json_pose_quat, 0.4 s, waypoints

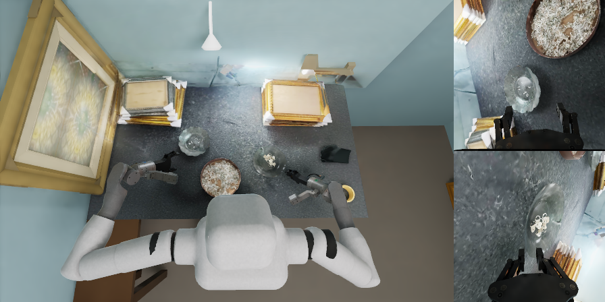R 315 -285 63, 51 56 -65, 44 48 76, 19. L 351 278 198, 38 -55 -74, -77 25 -58, 72. Camera 58 34 1259, 31 0 -95, -2 -100 -1
{"right": {"position": [0.315, -0.285, 0.063], "rotation": [0.150, 0.331, 0.846, 0.390], "gripper": 0.019}, "left": {"position": [0.351, 0.278, 0.198], "rotation": [0.015, -0.497, 0.790, -0.359], "gripper": 0.072}}

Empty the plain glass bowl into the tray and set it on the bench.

{"right": {"position": [0.316, -0.283, 0.053], "rotation": [0.151, 0.332, 0.845, 0.392]}}
